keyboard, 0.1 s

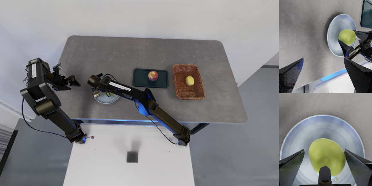R -210 869 507, -13 87 47, 89 -10 44, 84. L -386 780 466, 51 85 14, 86 -52 -1, 85. Camera 921, 2 88 48, 100 -2 0

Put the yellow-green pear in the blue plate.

R> d1 r8 s4
